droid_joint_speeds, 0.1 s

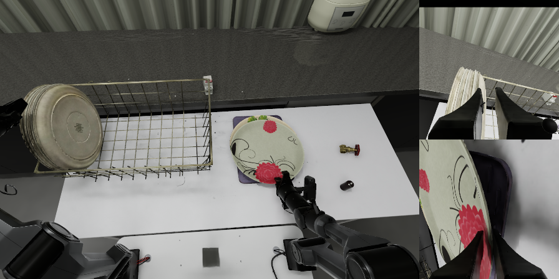R joints 6 74 -4 0 -21 92, 243 -272 39, 71 5 -71, -70 -6 -71, 10. L joints 52 92 -98 -64 69 47, 379 485 407, 93 -16 -32, -5 -94 33, 16. Camera 4 5 865, 47 -3 -88, -6 -100 0

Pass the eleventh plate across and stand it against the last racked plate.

[-0.02, -0.21, -0.08, -0.04, 0.33, 0.05, 1.00, -0.26, -0.27, 0.22, 0.16, -0.12, 0.33, 0.83]
